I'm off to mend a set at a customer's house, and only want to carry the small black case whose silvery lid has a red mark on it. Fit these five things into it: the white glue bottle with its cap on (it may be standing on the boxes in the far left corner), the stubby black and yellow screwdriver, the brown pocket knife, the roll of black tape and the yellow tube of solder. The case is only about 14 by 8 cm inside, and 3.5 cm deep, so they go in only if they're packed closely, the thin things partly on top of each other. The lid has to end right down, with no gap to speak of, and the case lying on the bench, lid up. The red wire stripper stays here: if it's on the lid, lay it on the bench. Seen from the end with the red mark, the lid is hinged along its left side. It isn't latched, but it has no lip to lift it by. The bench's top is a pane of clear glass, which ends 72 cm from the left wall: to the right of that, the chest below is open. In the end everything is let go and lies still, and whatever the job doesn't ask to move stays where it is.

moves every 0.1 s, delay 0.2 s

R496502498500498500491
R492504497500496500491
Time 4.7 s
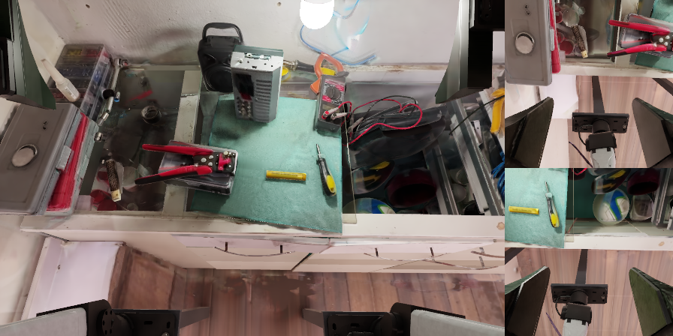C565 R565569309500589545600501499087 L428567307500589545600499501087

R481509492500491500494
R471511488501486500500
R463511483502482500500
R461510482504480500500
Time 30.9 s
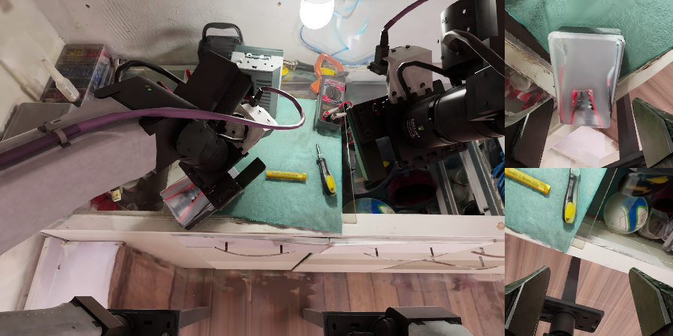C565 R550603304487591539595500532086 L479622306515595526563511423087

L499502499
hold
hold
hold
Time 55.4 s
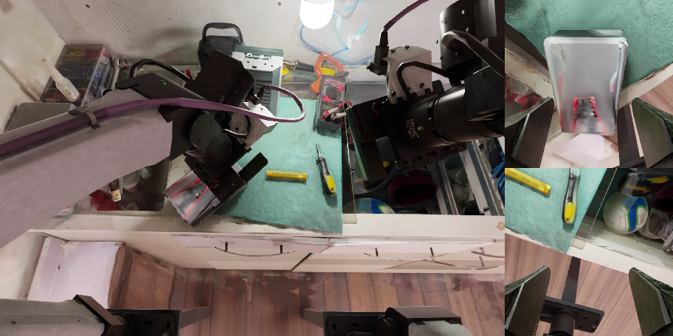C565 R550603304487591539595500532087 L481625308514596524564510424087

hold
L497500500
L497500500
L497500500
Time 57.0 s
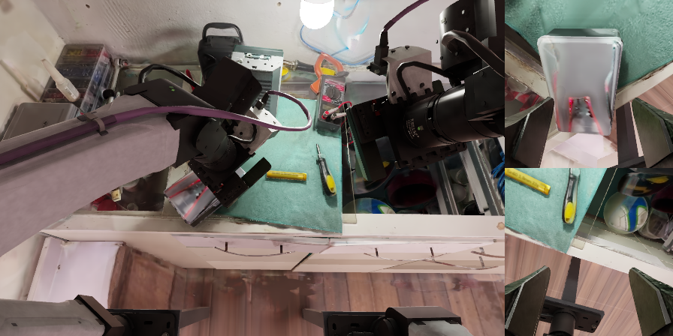C565 R550603304487591539595500532087 L481626307512596524564511424087

hold
hold
hold
hold
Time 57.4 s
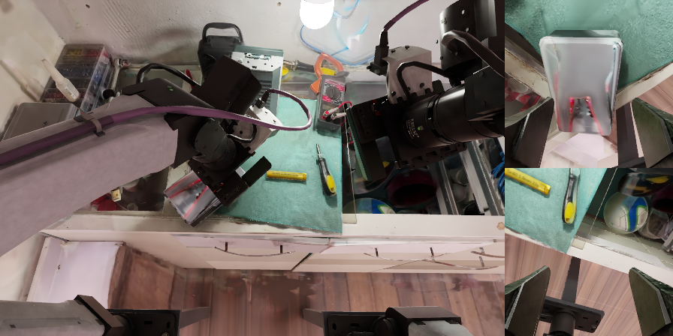C565 R550603304487591539595500532087 L481625308512596525564512424087

L500504500
L500507500
L500511500
L501511501
L501512501
L501509502
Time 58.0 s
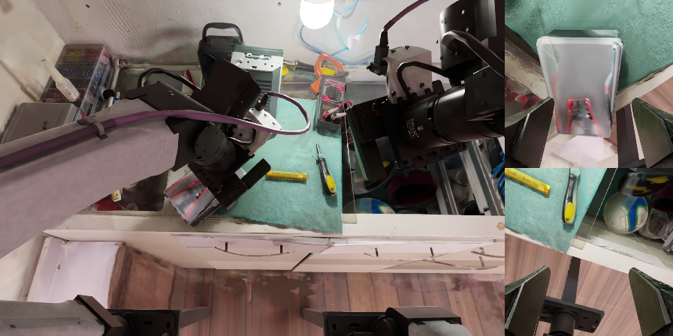C565 R550603304487591539595500532087 L481627307512596525564512424087

L499509503
L498509505
L497509505498500500500
L495509505
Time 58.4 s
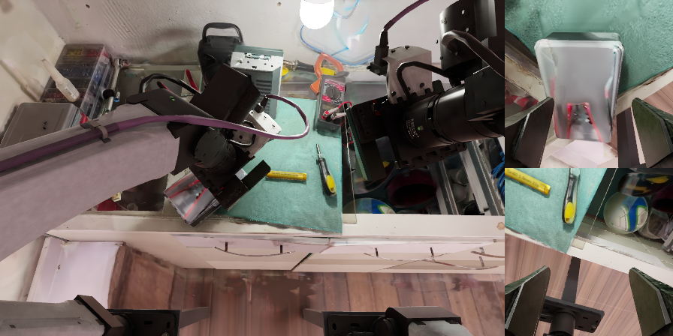C565 R550603304487591539595500532087 L481628308513595527565512425087

L496509503497501501500
L498509501497502501500
L499509500497502501500
L499509500497502501500
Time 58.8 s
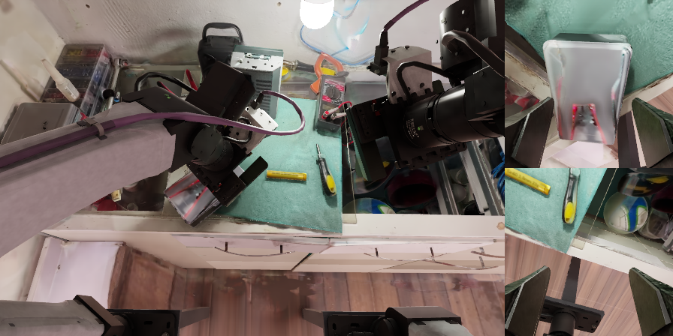C565 R550603304487591539595500532087 L480628309513595528566512426087

L499509500497502501500
L500508500497502501500
L500505500
L501502500
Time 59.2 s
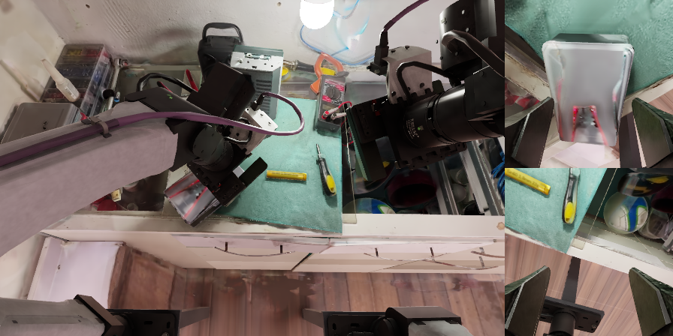C565 R550603304487591539595500532087 L480630309512596526565512425087

hold
hold
hold
hold
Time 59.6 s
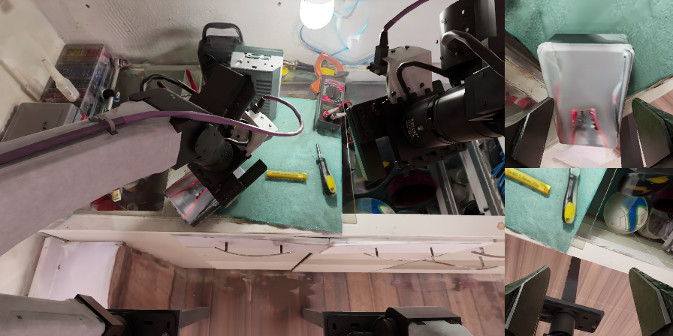C565 R550603304487591539595500532087 L480631309513596525564511424087

L499501502498499498500
L497503503497498496500
L496503504496498496500
L499502502497499497500
L500503500497500499500
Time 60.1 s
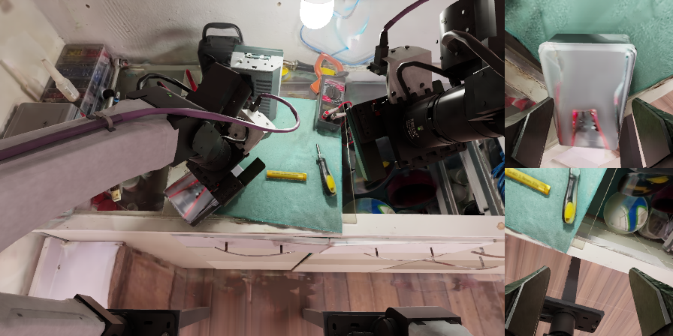C565 R550603304487591539595500532087 L479631310514596524565509425087

L500503498498501500495
L500503498498501500495
L501503498
L500503497
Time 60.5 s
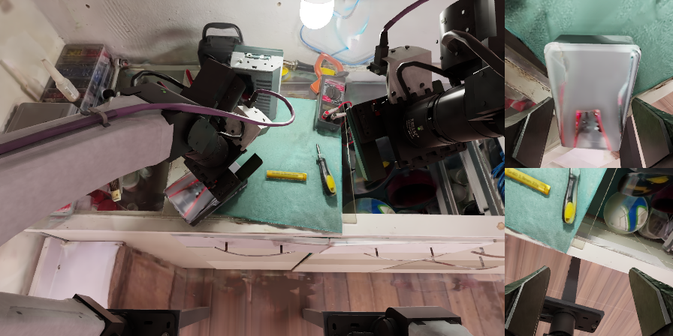C565 R550603304487591539595500532087 L478631311516596523566507425085

L500503497
L500503497
L500503497498500500494
L500503497498500500494
L500503498498500500495
L499503498
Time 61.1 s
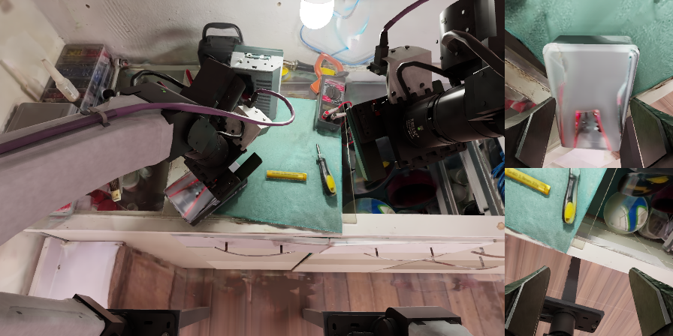C565 R550603304487591539595500532087 L479631311517596523566507425081

L499503498
L499503497
L499503497
L499503497
L499503498
L499503497
L499503498
L499503497
L499503497
L499503497
L499501498495500498500
L498499498491500495500
L498497498488500491500
L498496497486500489500
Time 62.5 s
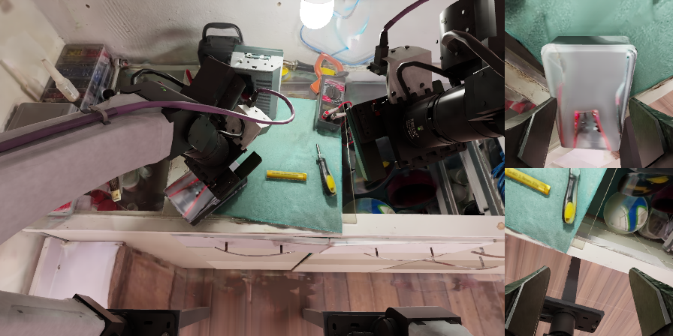C565 R550603304487591539595500532087 L479631311518596521566505425079

L499496494486501489500
L500496493486502490500
L502497491490502493500
L502499491493502496500
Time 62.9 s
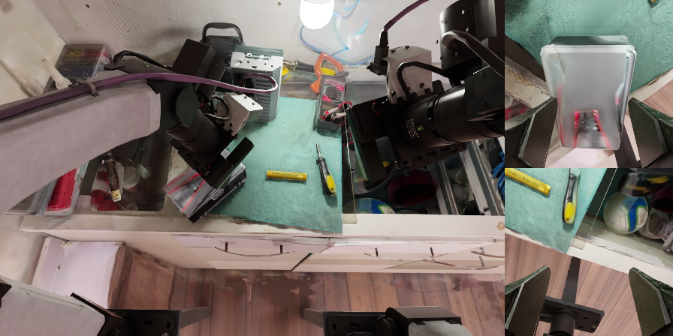C565 R550603304487591539595500532087 L478630313527596512567490426079

L502500491495502498500
L503500491496502499500
L502500491496502499500
L502501491496501499500
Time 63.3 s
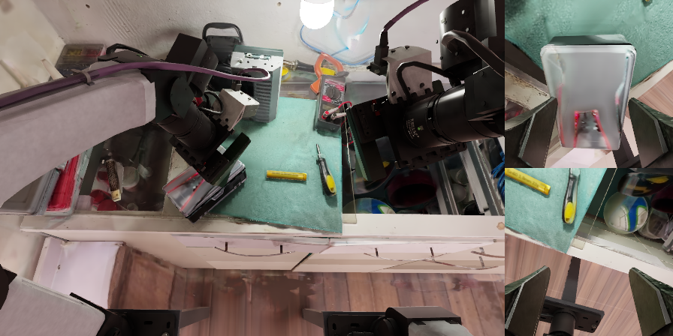C565 R550603304487591539595500532087 L478629313531595508566485426079

L502501491496501499500
L502501491496501499500
L502499492492501495500
L501497493489501492500
L500495494484501488500
L499494495482501486500
L499493494481502485500
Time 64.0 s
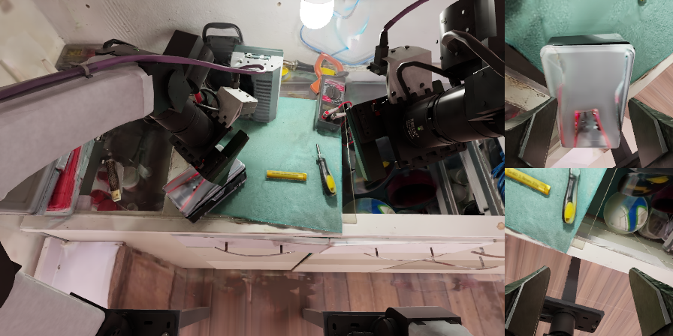C565 R550603304487591539595500532087 L478628313535594503565478427078

L498493494481502484500
L500496493486502489500
L501498491491502493500
L502500490495503498500
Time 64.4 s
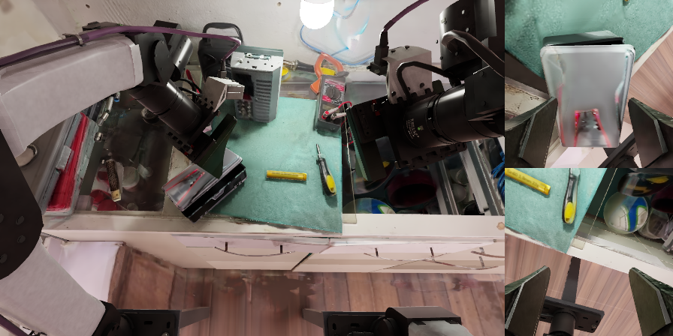C565 R550603304487591539595500532087 L476626315549587488561457433078

L500501491496503500500
L500502491496502500500
L499502492496502501500
L499503492497502501500
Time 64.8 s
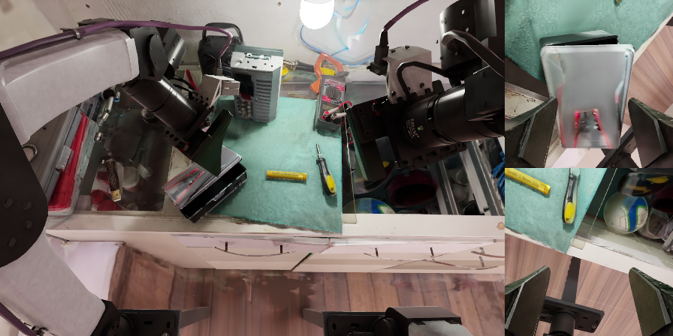C565 R550603304487591539595500532087 L477625315553584485558452435078

L499503492497501501500
L499503492497501501500
L499503493497501502500
L498502494495502499495
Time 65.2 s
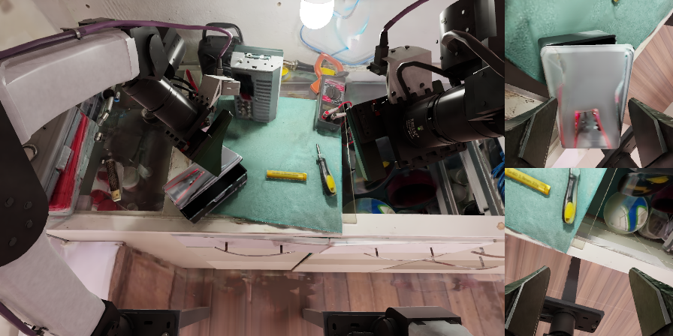C565 R550603304487591539595500532087 L477625315553583485558451435078

L497500495492502497495
L496499496490502496495
L494498497490501496500
L494498497493501497500
L494497497495501498500
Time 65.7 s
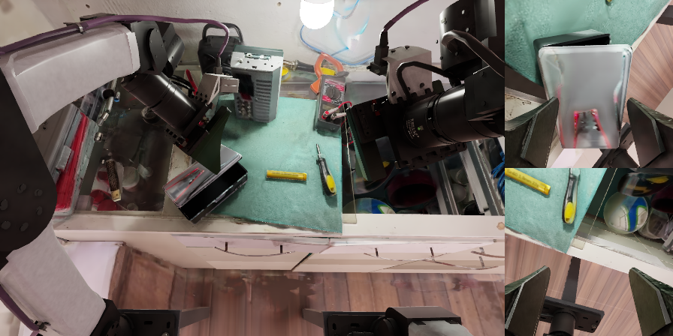C565 R550603304487591539595500532087 L477624315557580480555445437075

L494497497496501500500
L494497497497502501500
L494497497498502502513
L494497498499501502513
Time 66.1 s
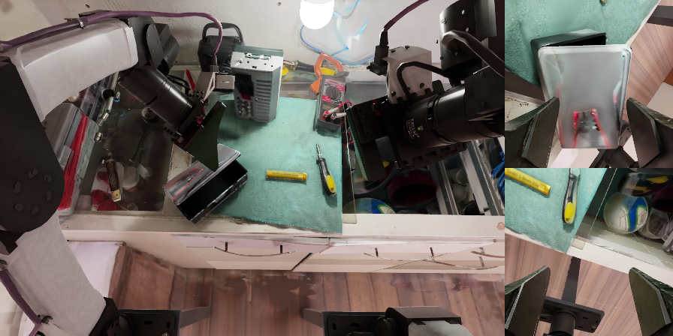C565 R550603304487591539595500532087 L477624315560576476553440440074

L494497497499501502510
L495496497
L495495496
L496495496499500503500
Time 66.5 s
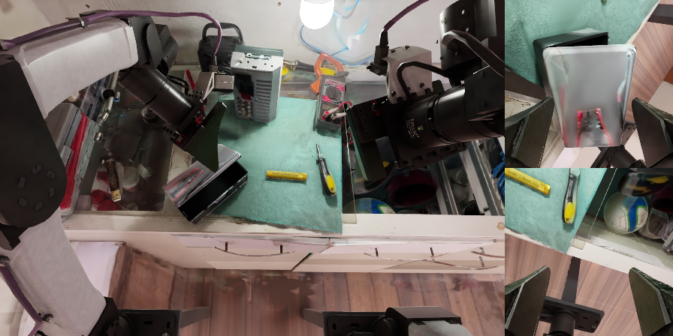C565 R550603304487591539595500532087 L476624316560576475552440439086

L496495496498500503500
L497496497
L498496498
L499498498
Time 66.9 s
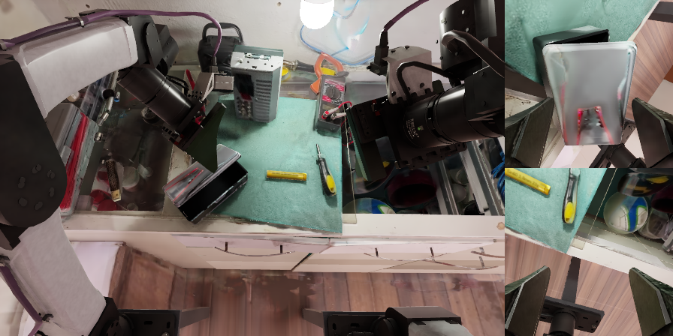C565 R550603304487591539595500532087 L476624315559577475552440439086

L499499498
hold
hold
hold
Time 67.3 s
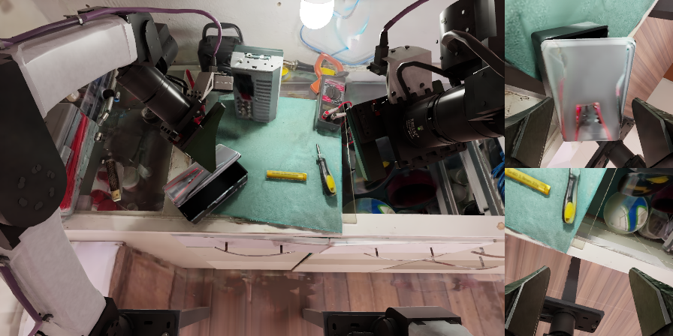C565 R550603304487591539595500532087 L475623315558577474553440440086

L503495498503500501500
L505491496505499503500
L508491494510499508500
L509491494515499512500
L512496496520500515500
L511502500522499516500
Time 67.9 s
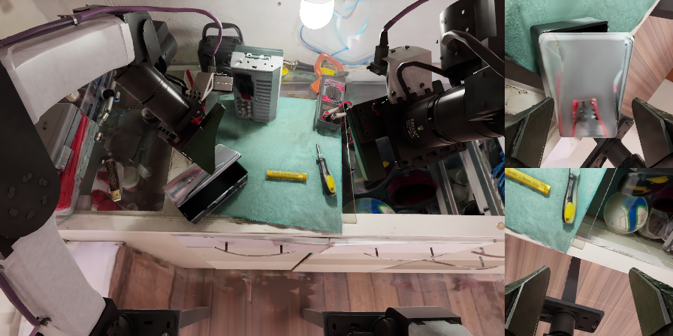C565 R550603304487591539595500532087 L475622313554581476556444439086

L507508504524498517500
L505510509525497518500
L503507513520497513500
L503506515521497512500
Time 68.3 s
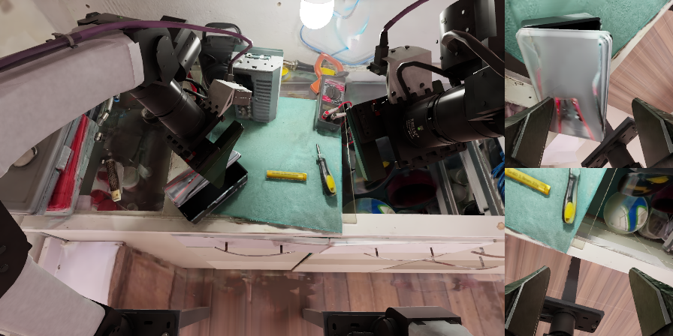C565 R550603304487591539595500532087 L478621308540591489562464430086

L503507515522496512500
L503506512520497510500
L506503513522498511500
L504504516524498512500
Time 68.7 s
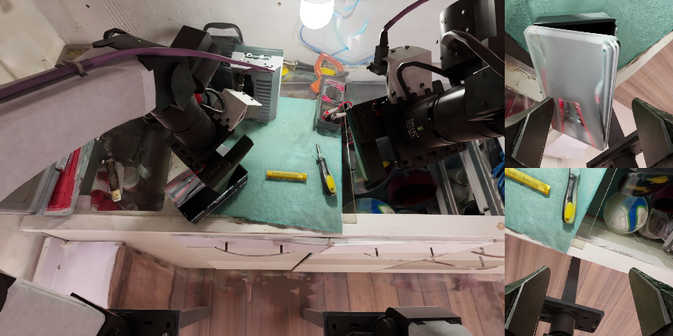C565 R550603304487591539595500532087 L478624308526597501566484426086

L504503515521498509500
L504500515516497505500
L503496517513497500500
L503496515511497499500
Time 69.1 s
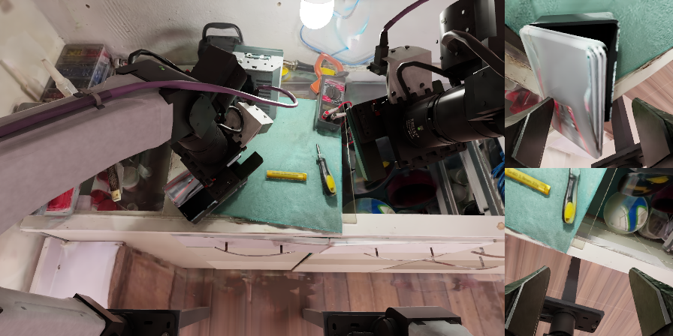C565 R550603304487591539595500532087 L478626307513598514565502424086

L504496512509498498500
L504496510508498498500
L505496509507499498500
L505497508505500498500
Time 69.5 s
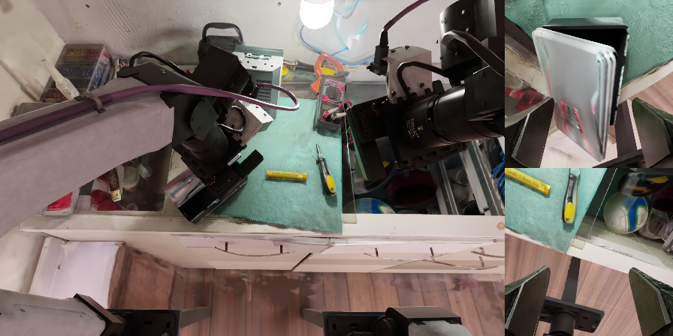C565 R550603304487591539595500532087 L478626309512598518567506426086

L504499505503500498500
L503500502
hold
hold
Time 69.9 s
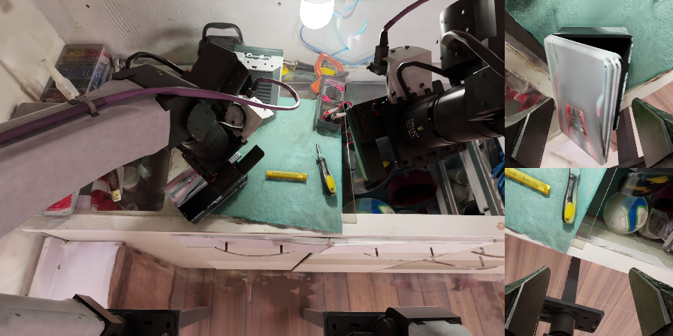C565 R550603304487591539595500532087 L479625311513596523568508427086

hold
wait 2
L500500501500501500473
L499499503500501500473
L497494505497500498477
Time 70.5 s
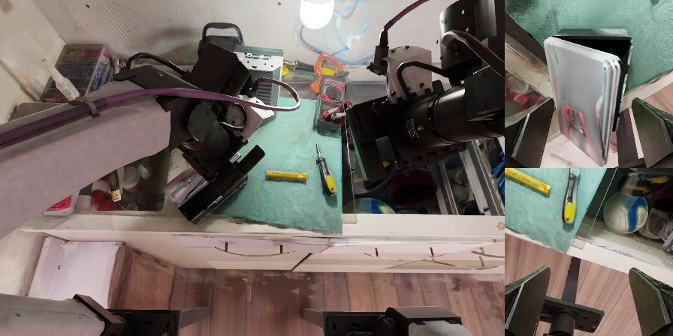C565 R550603304487591539595500532087 L479625311514596524568508427082

L496490506494500495493
L495485508493501493490
L492484510491502493493
L491488507489503493486
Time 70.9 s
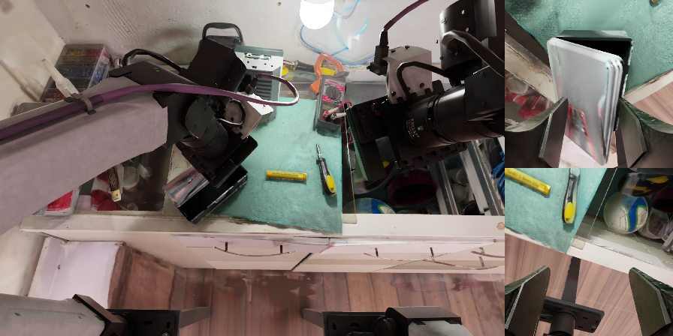C565 R550603304487591539595500532087 L479624313516596524569506428054

L490491507488504494490
L489496506487504494487
L488498507487504494492
L487500508487504493490
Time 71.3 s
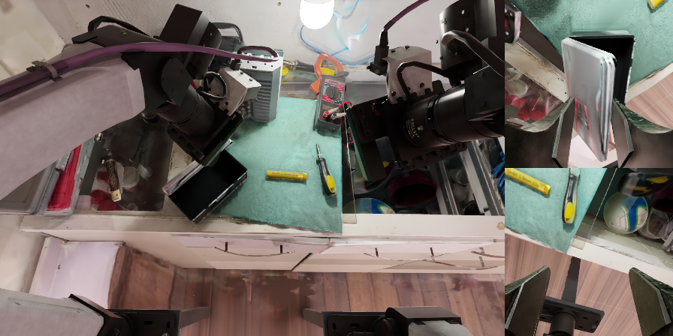C565 R550603304487591539595500532087 L476618317523595519570497429039

L486501508487505493494
L487503507487505493491
L489504505488505493494
L492505503489505493500
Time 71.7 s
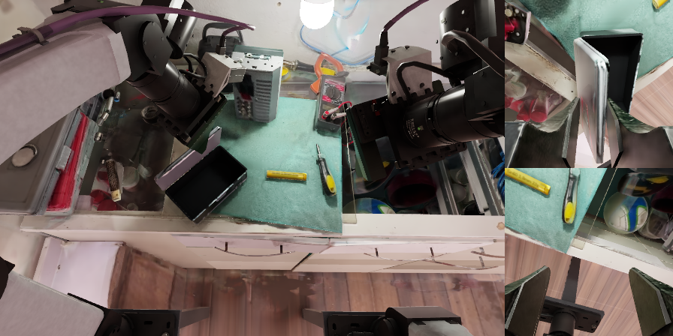C565 R550603304487591539595500532087 L472616321529595512569488429027

L495504499491504495500
L496505499491504495500
L496505500491504495500
L494506502491503495500
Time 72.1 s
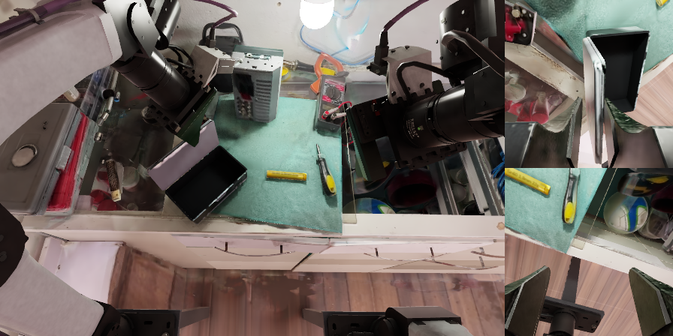C565 R550603304487591539595500532087 L469616324533594507568481429023

L493507502491503495500
L494506501491503495500
L497505499492503496492
L499505497493502496492
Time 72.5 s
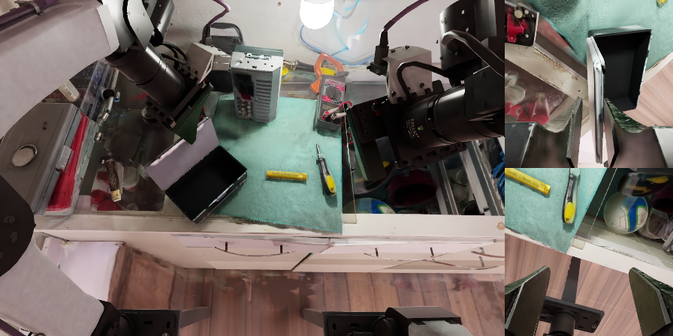C565 R550603304487591539595500532087 L468617325536593504567477429023

L500504495494502497495
L499505496494502497500
L499505496494502497500
L499504496495501498500
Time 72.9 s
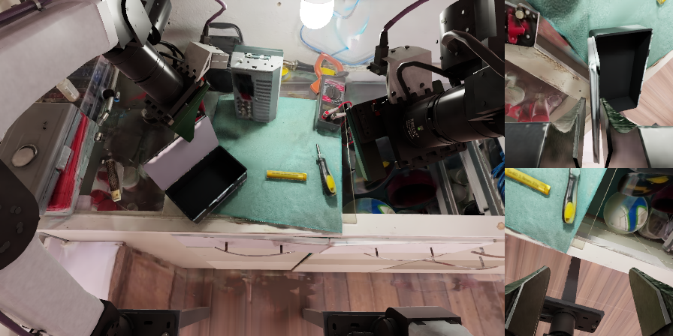C565 R550603304487591539595500532087 L468617326537593502566475429015

L500503497496501498500
L500500498
hold
hold
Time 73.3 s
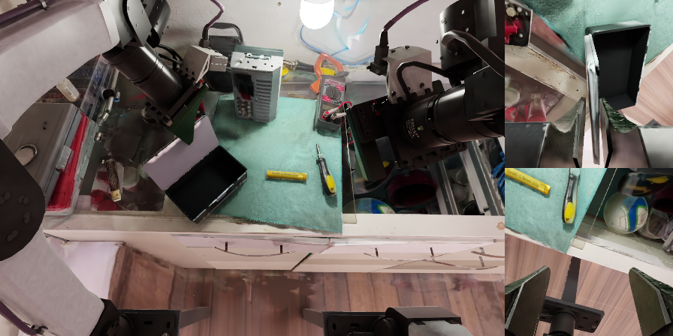C565 R550603304487591539595500532087 L467618325539592497565471429015

hold
hold
hold
hold
